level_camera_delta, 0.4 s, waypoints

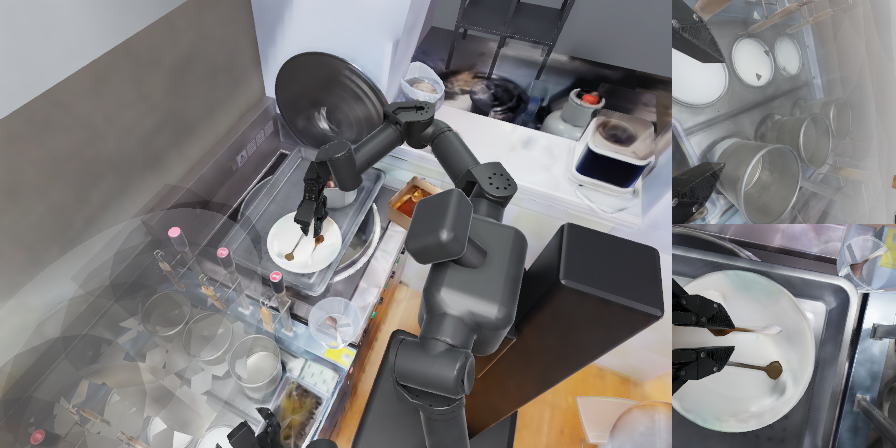R -87 1037 757, -9 99 -8, -96 -6 26, 22. L -242 1056 190, -56 59 59, 73 1 68, 108. Camera 1187, 0 80 61, 100 0 0

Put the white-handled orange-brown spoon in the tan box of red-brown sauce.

R513513497509508490501
